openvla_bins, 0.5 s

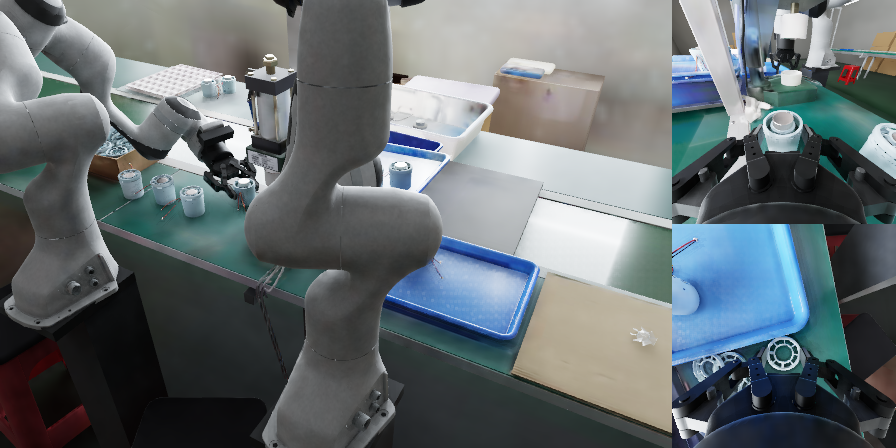R 21 93 1166, 9 86 50, -69 41 -59, 52. L -239 -89 1409, 62 70 -37, -75 37 -55, 58. Camera 744, -1 -82 -57

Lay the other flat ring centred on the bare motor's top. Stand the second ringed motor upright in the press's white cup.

118 124 120 129 128 128 37 128 126 126 128 128 128 33
